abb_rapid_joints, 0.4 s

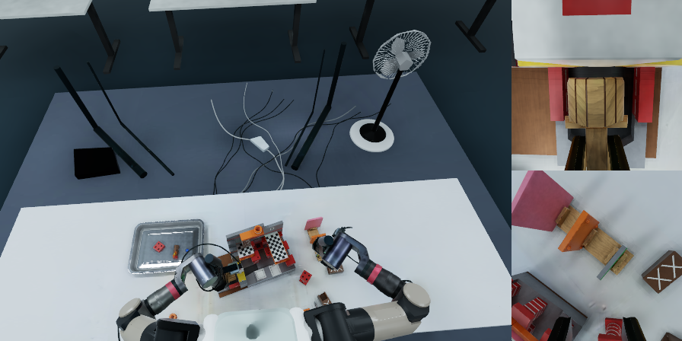R joints -23 -75 15 -125 -52 73 3, 342 -317 167, 34 0 -94, -66 -71 -24, 40. L joints -37 46 -40 -113 43 76 108, 293 130 52, 11 -22 -97, -96 -28 -5, 16. Camera -96 -14 1426, 57 -3 -82, -8 -100 -2
T_ROB_R: MoveAbsJ [-23.0,-74.6,15.3,-125.2,-52.2,72.5,2.6], vmax, fine, tool0;
T_ROB_R: g_MoveTo 39.9;
T_ROB_L: MoveAbsJ [-36.8,46.5,-39.6,-113.2,43.0,76.5,108.4], vmax, fine, tool0;
T_ROB_L: g_MoveTo 15.8;

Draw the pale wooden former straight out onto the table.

T_ROB_R: g_MoveTo 38.9;
T_ROB_L: MoveAbsJ [-36.5,46.6,-39.8,-113.4,42.1,76.4,108.2], vmax, fine, tool0;
T_ROB_L: g_MoveTo 11.6;
